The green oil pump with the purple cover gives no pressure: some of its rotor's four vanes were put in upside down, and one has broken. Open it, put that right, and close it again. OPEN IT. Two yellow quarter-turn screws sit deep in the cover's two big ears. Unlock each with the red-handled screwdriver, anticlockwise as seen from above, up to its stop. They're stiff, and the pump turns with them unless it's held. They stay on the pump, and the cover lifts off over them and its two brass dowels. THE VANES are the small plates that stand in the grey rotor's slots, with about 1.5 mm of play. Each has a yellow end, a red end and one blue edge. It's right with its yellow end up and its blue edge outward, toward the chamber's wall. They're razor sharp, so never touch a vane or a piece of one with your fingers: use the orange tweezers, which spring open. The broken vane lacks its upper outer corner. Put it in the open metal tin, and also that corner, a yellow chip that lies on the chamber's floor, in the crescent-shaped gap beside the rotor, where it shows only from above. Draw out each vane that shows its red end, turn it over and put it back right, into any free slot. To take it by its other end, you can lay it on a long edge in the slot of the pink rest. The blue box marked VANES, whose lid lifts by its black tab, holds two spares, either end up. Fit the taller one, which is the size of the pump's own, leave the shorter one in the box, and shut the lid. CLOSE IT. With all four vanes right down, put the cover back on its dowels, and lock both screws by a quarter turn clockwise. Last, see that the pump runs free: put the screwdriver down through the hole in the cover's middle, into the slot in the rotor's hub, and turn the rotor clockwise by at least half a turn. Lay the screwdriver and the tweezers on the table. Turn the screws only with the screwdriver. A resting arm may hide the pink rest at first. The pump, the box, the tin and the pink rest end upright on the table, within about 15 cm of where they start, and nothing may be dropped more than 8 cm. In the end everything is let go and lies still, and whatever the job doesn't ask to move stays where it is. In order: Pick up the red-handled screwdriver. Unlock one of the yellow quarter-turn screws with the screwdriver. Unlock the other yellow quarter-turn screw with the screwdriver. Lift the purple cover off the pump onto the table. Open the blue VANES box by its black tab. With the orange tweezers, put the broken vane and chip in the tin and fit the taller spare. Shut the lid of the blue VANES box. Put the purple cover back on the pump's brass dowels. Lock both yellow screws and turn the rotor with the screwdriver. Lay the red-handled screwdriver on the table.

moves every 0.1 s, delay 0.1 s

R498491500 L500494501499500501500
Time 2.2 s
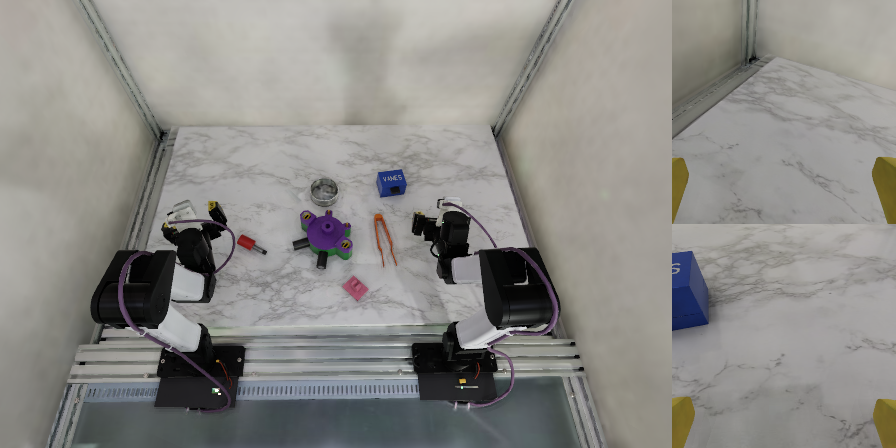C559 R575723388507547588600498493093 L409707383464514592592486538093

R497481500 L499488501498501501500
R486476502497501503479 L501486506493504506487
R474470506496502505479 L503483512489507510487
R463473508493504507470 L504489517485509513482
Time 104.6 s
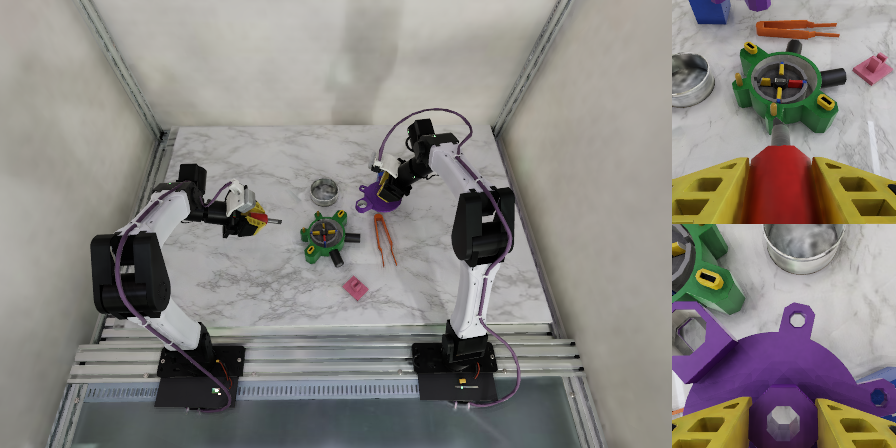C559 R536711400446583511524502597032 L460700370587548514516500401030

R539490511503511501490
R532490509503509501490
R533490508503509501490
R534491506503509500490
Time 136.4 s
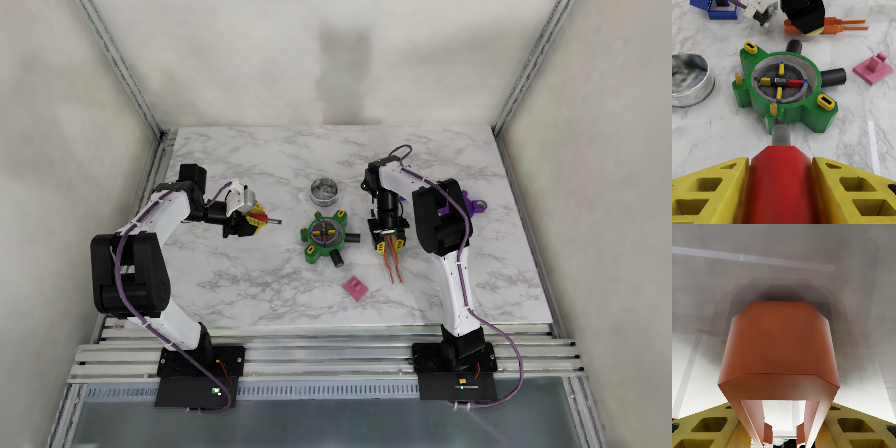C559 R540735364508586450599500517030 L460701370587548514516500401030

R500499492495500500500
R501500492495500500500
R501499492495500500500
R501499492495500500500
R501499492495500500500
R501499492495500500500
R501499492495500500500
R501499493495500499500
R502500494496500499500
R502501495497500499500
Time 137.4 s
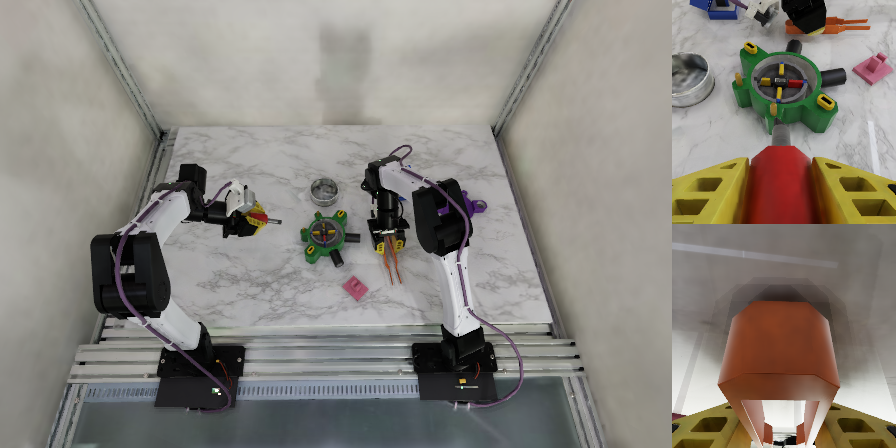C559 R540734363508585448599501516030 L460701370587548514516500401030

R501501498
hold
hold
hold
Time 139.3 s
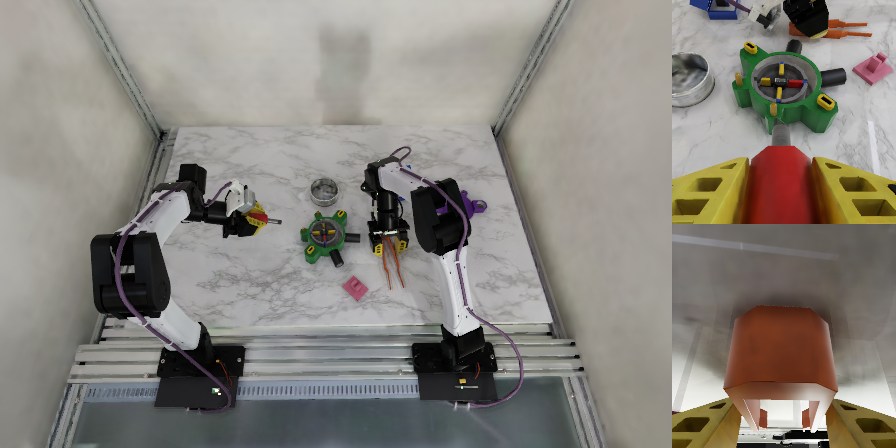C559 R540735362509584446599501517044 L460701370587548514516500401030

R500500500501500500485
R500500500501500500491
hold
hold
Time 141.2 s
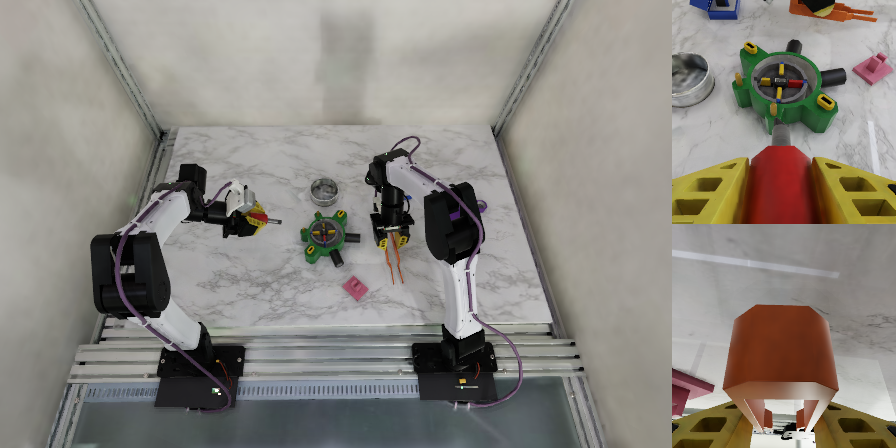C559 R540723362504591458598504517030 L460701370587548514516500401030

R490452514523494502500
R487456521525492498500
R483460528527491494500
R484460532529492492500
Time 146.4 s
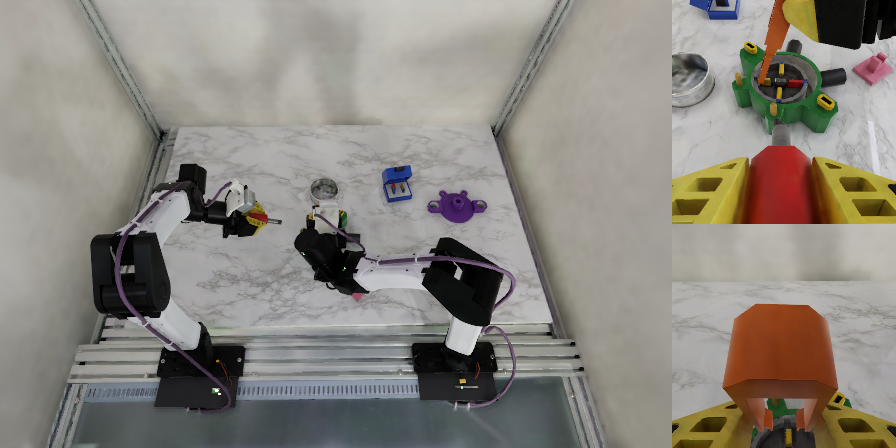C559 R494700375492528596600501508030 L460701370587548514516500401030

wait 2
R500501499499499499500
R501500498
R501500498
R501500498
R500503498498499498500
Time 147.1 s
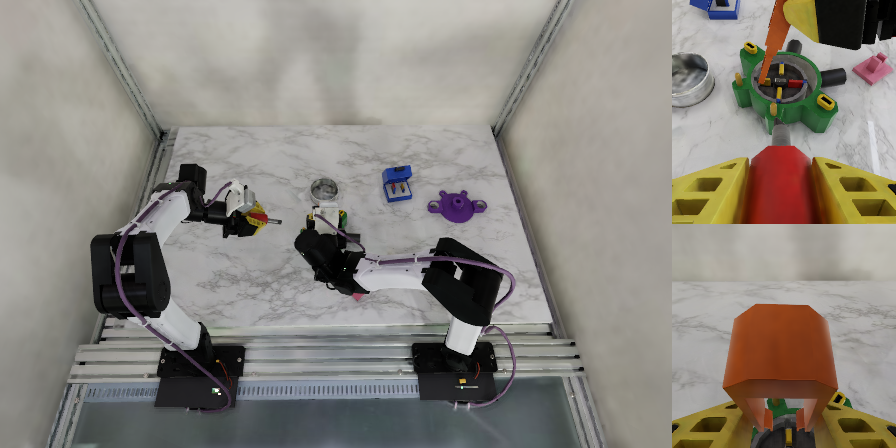C559 R495700375492528596600501508030 L460701370587548514516500401030

R500506499498499497500
R500509499498499496500
R500511499497499496500
R500511499497499496500
R499512500497499496500
R499513500497499496500
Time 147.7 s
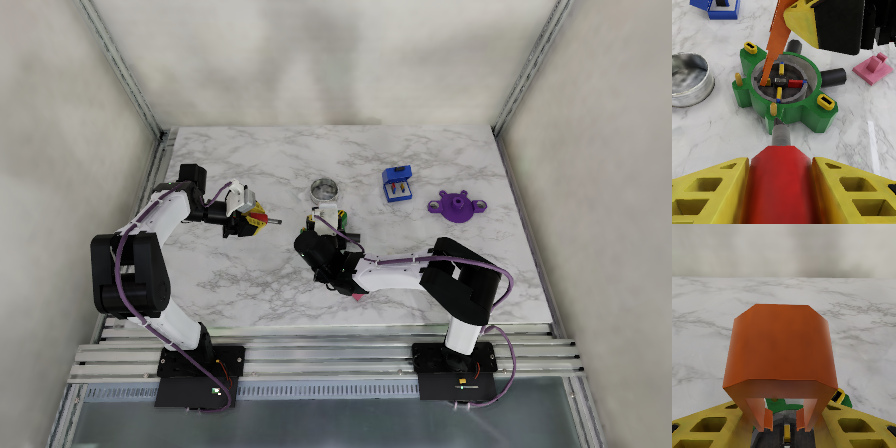C559 R495702374492529595600499509030 L460701370587548514516500401030

R499513500497499496500
R499509500498499497500
R499506499498499498500
R499504499
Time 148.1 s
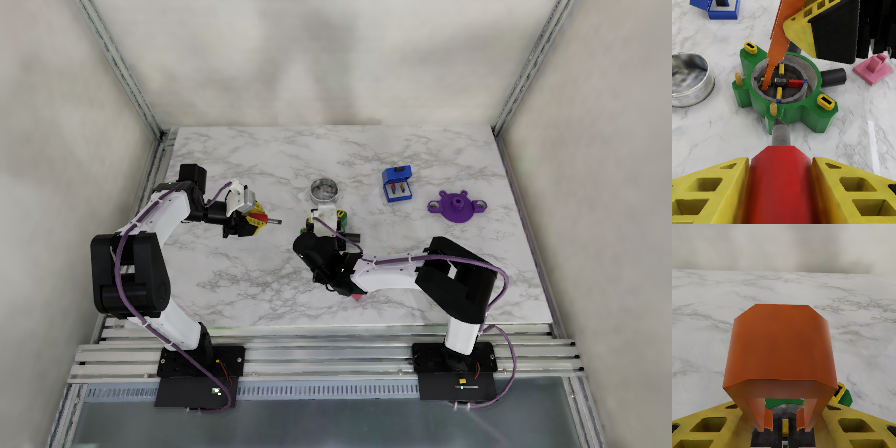C559 R494704375493530595600498509030 L460701370587548514516500401030

R500504500
R499504499
R499504499
R499504500
R499503500
R499502500
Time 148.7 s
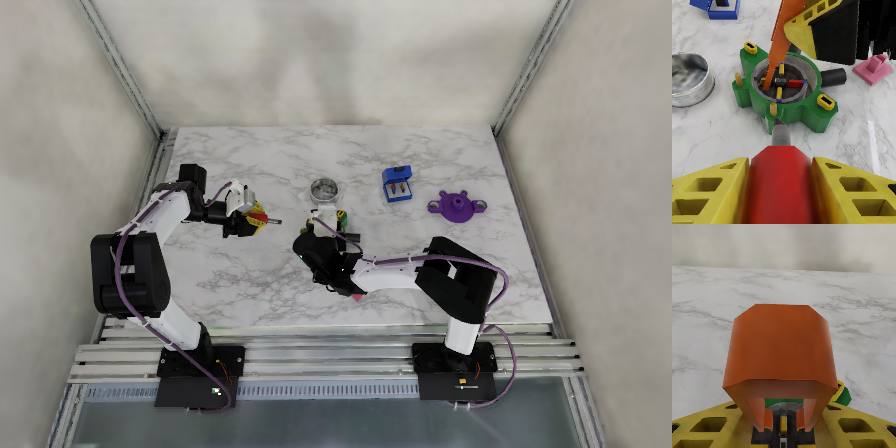C559 R495705374493531595600496509030 L460701370587548514516500401030

hold
hold
R499501500499499499470
R499501500499499499470
R500500500500500499478
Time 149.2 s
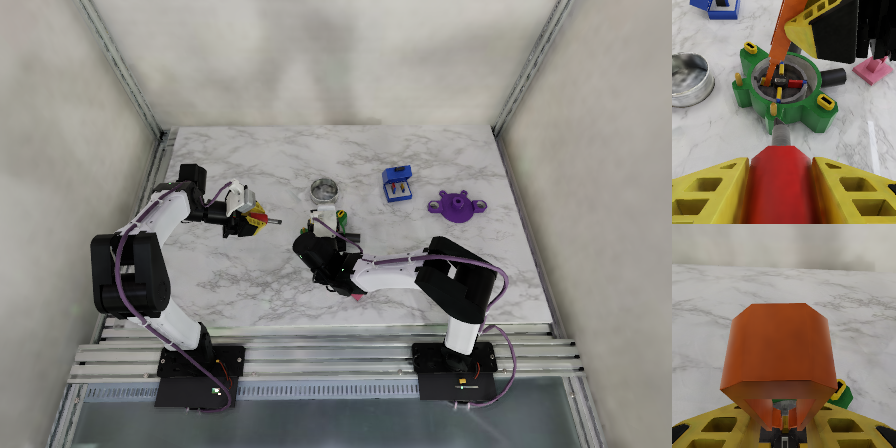C559 R494705374492532595600497509023 L460701370587548514516500401030

R500500500500500499478
R500500500500500499478
R501495501
R503490501502500499490
R503484500503499500490
R503479499504499500490
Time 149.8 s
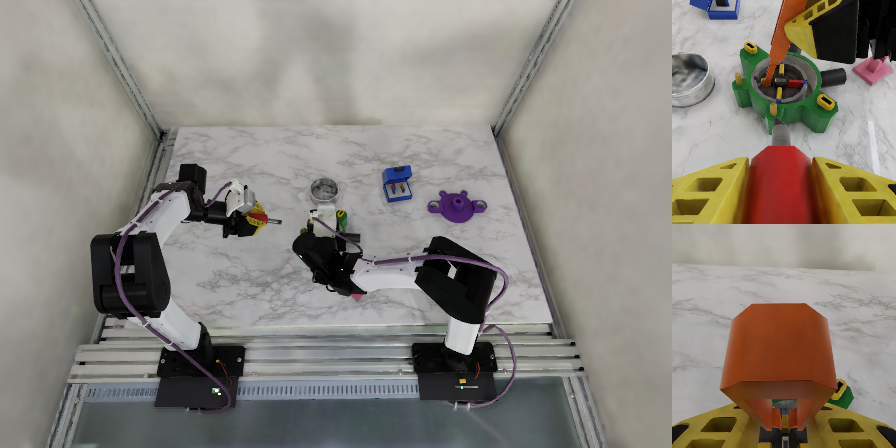C559 R494705374492532594599496510023 L460701370587548514516500401030

R504474499504499501490
R504468498505500502490
R505462497507500503490
R506458497508501503490
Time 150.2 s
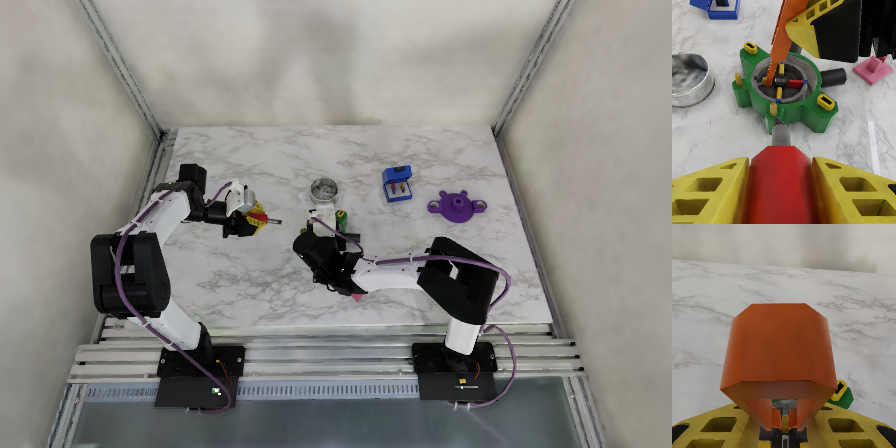C559 R494703374490532594599495512023 L460701370587548514516500401030

R506455498508501504490
R506454499507502504490
R506457500506502504490
R505460500506503504490
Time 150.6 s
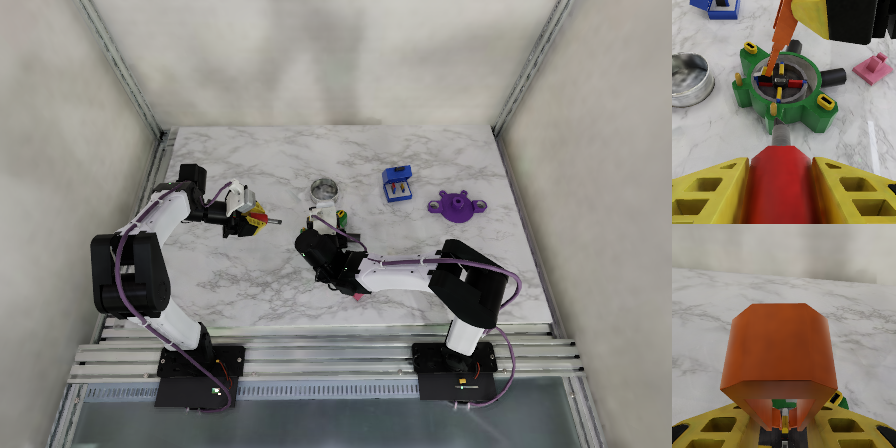C559 R494698373489531595599494514023 L460701370587548514516500401030

R505461501506503504490
R505461501506503505490
R504456505506503505490
R503451508506503506490
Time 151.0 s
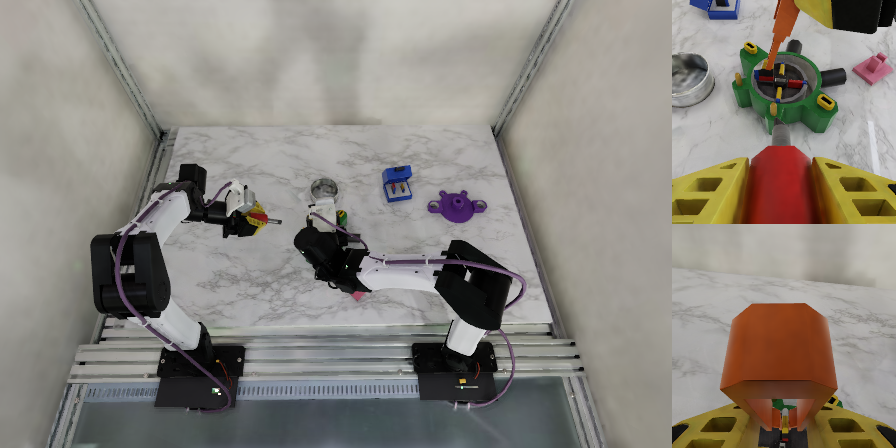C559 R494696373489531594599493514023 L460701370587548514516500401030

R501454522505503506490
R499461534504503506490
R500469538503503505490
R499483542502502503490
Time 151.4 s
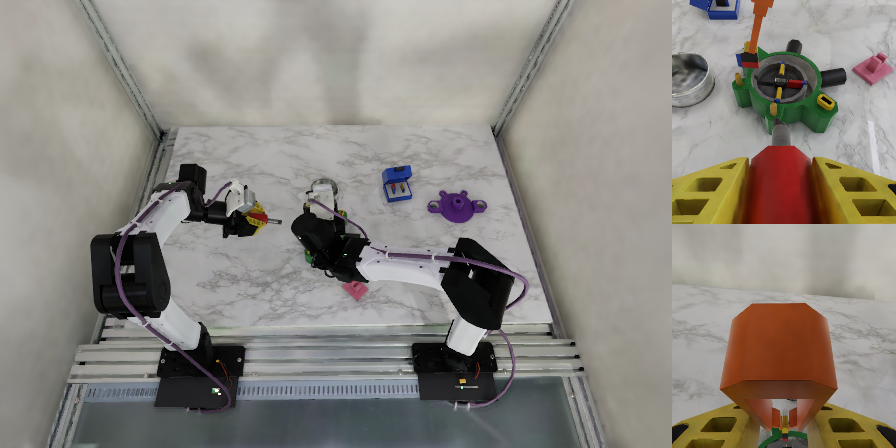C559 R493686381490529595599497511023 L460701370587548514516500401030

R496497542500500501490
R496500541
R498497538501500502490
R498493532502500503490
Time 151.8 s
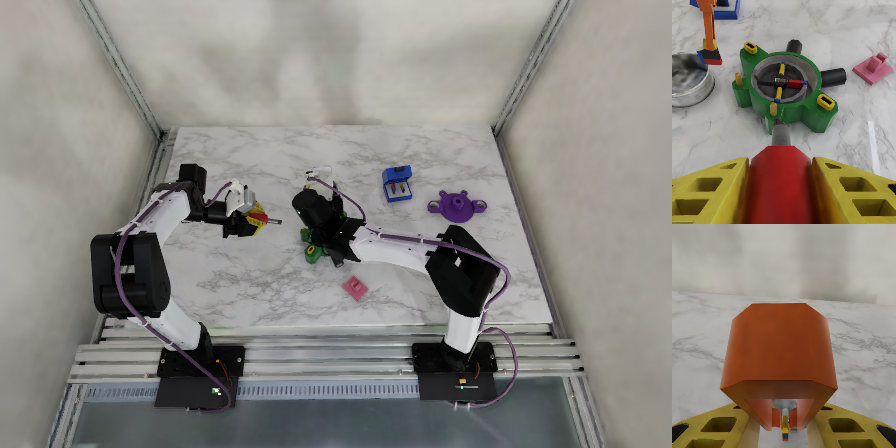C559 R492691392492533594599495511023 L460701370587548514516500401030

R498490527503500504490
R499490524503500504490
R500489520503500504490
R500487519504500504490
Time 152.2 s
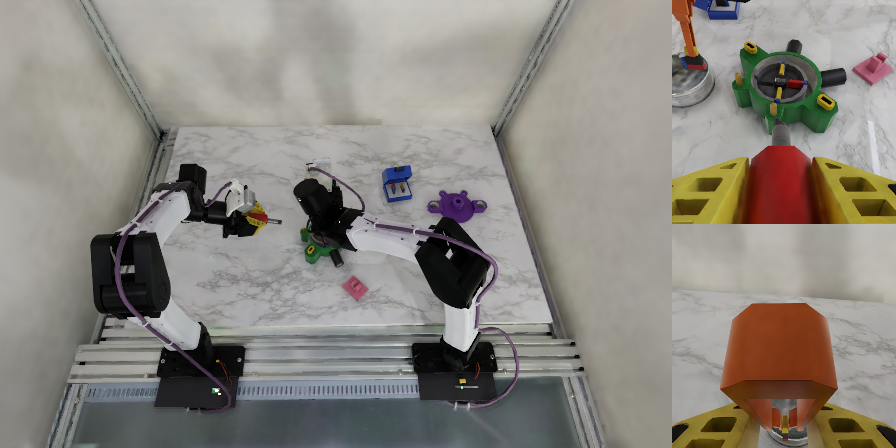C559 R492693398491535593599496511023 L460701370587548514516500401030

R500486517504500504490
R500486517505501503490
R500487517505501503490
R500486518505501503490
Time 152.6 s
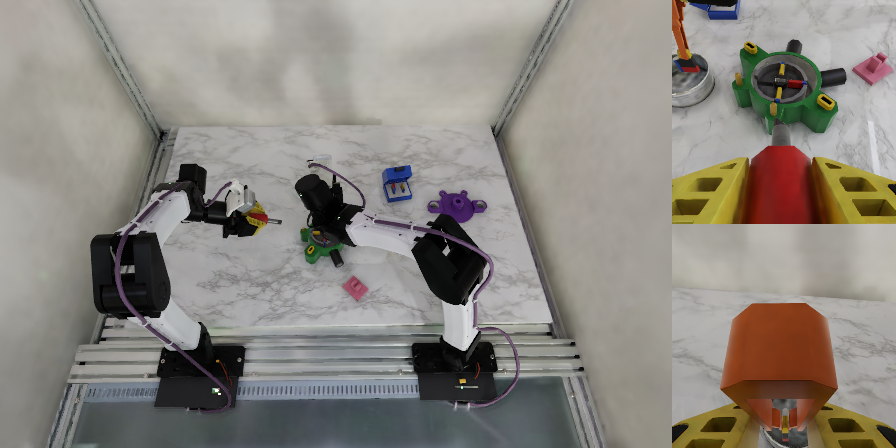C559 R492694401490536593599495512023 L460701370587548514516500401030

R501485517505501504490
R501483514506501504490
R501482511506501504490
R500482510506501504490
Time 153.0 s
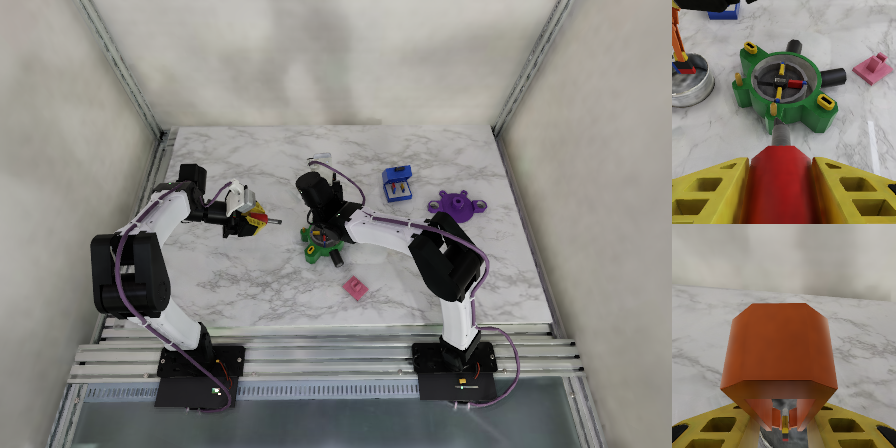C559 R492695402490537592599495513023 L460701370587548514516500401030

R500481510506502505490
R500481510506502505490
R500482509506502505490
R500486507505501504490
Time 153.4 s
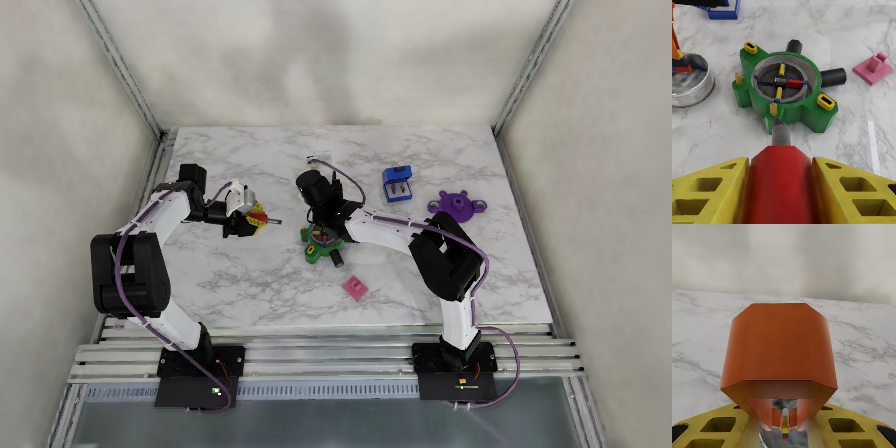C559 R492693404490535593599496512023 L460701370587548514516500401030

R500491504503501503490
R500494502
R500496501
hold
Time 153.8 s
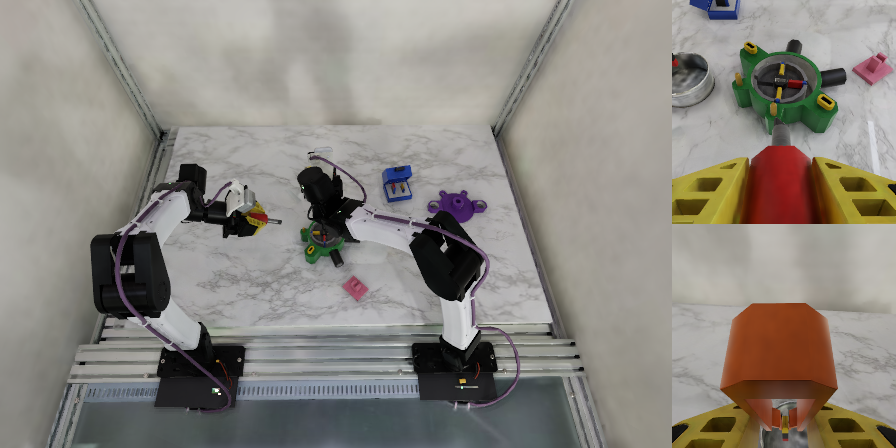C559 R492691405489532594599499512023 L460701370587548514516500401030

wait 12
R501511500
R501520500
R501530500
R502539500
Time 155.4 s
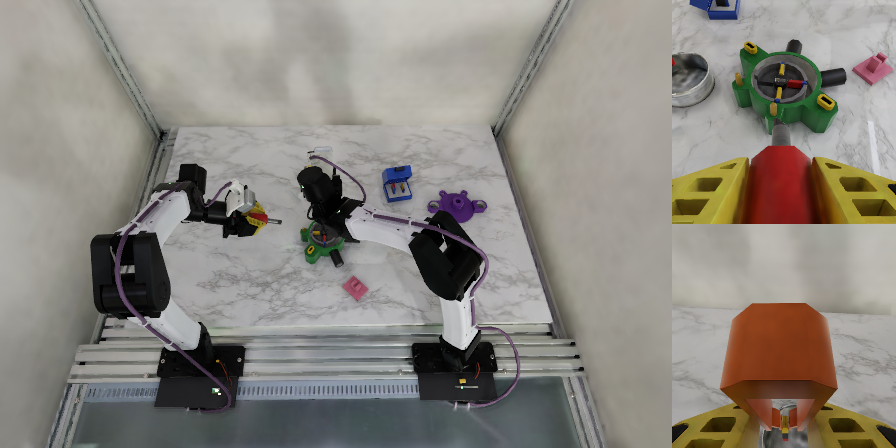C559 R491692406490531594599499511023 L460701370587548514516500401030

R503543499
R502540499
R502525499
R502514498
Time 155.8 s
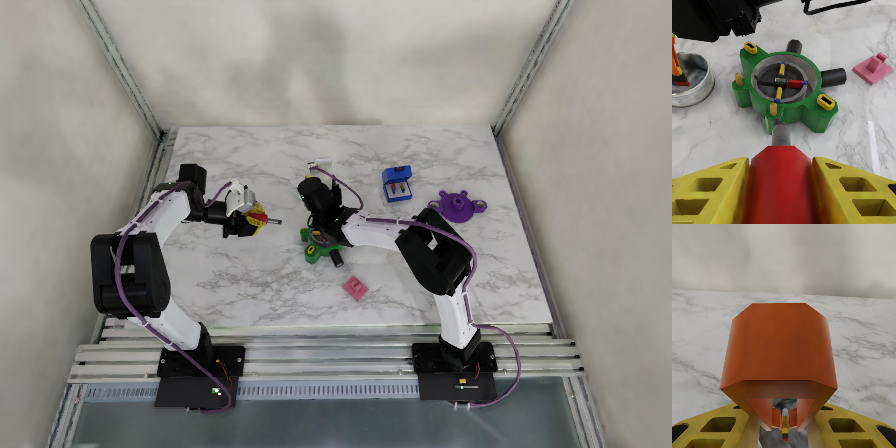C559 R491703406490533594599497511023 L460701370587548514516500401030

R502507498
R503507498
R503509497500500500514
R504509497500500499506
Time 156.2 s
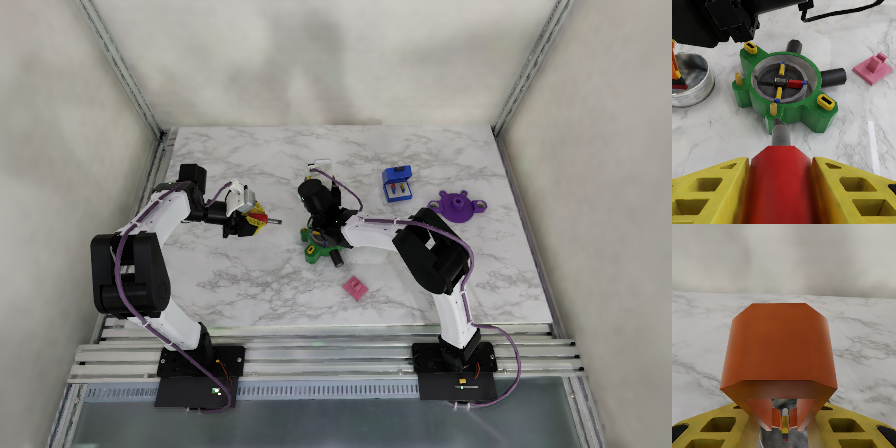C559 R491703406490532594599499511024 L460701370587548514516500401030

R503508497
R502505498500500499495
R501502500
hold
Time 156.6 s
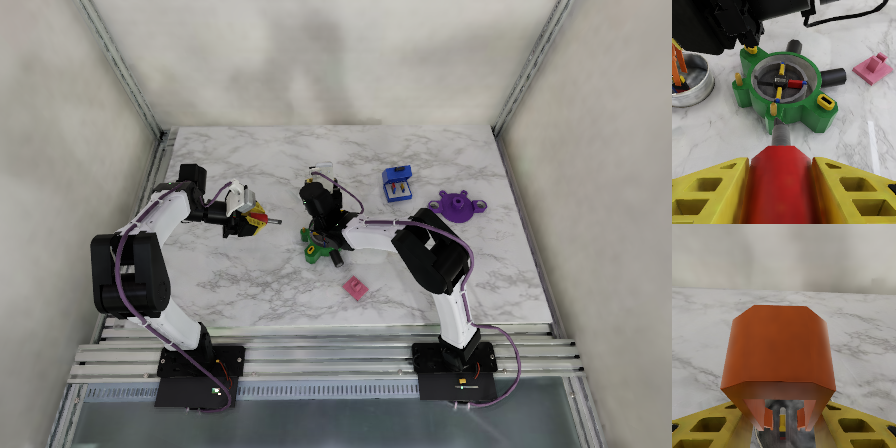C559 R492704405490532594599499511030 L460701370587548514516500401030

hold
R500491500
R500481499
R500472499
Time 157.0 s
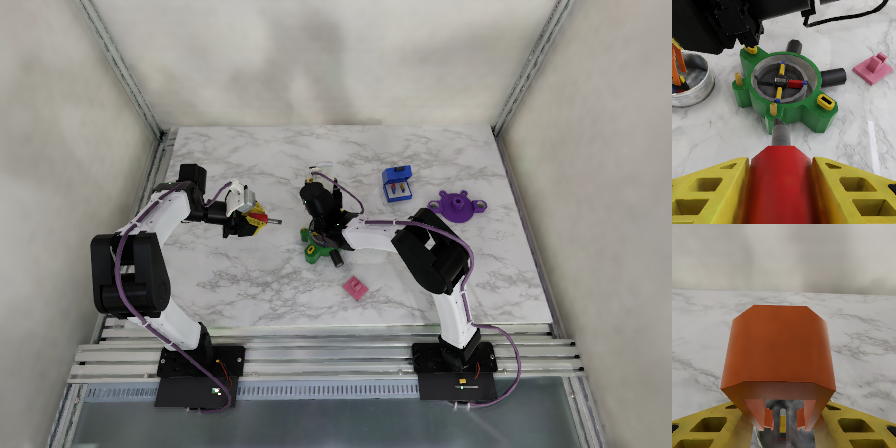C559 R492705405490532594599499511030 L460701370587548514516500401030

R500462499
R499456500
R499454500502500502500
R500455499503500503500
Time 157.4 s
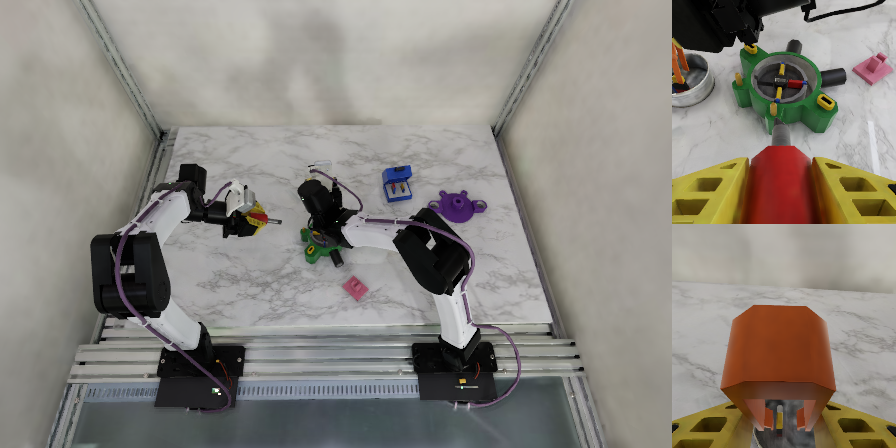C559 R492703405491534594599496511030 L460701370587548514516500401030

R501458499502500503500
R502460496501495501500
R503460493499491500500
R504458489497484498500
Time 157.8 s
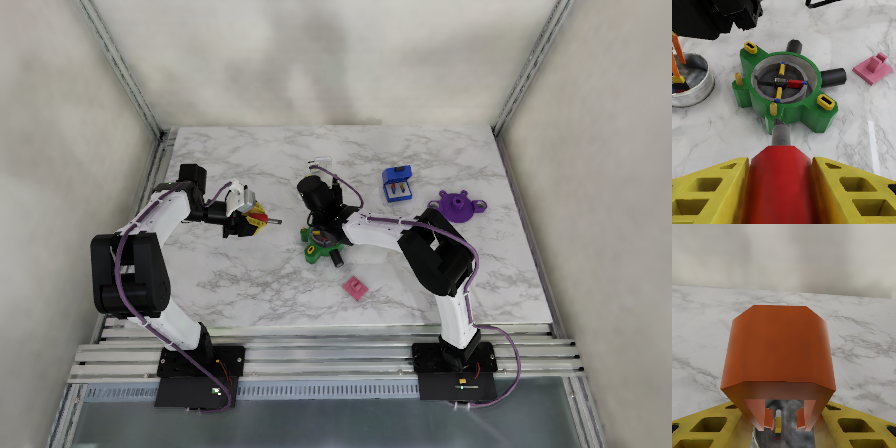C559 R493699405490535593599495512030 L460701370587548514516500401030

R504462485495478496500
R504469479493474494500
R502477474492472492500
R500482469491470492500
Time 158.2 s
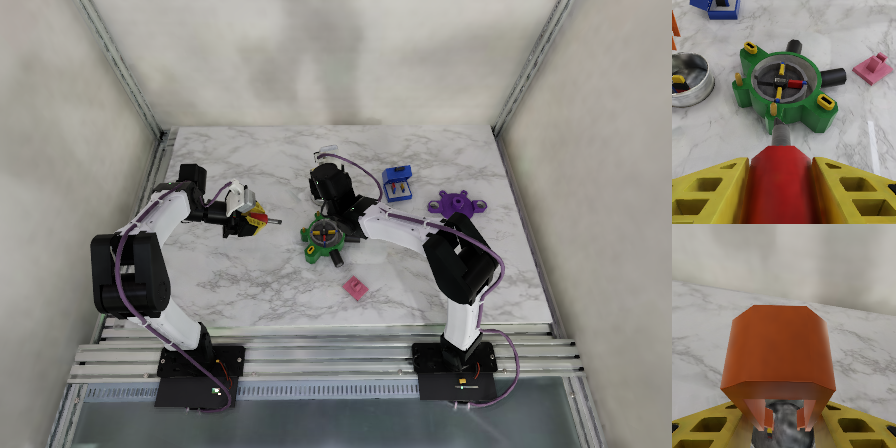C559 R496691403477539589596492528030 L460701370587548514516500401030

R500484465491469493500
R501486461492468494500
R502486457493467495500
R501489453494466497500
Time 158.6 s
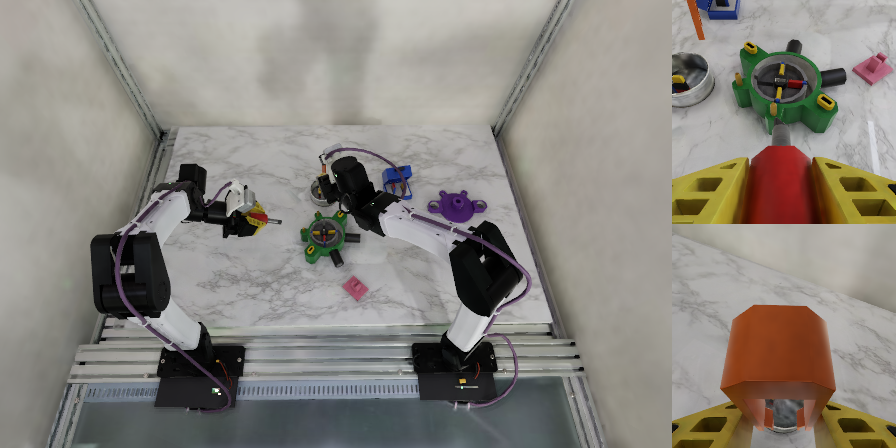C559 R499689396459548577585489551030 L460701370587548514516500401030

R501490451495466498500
R501493448496466500500
R501495445496466501500
R502496444497466503500
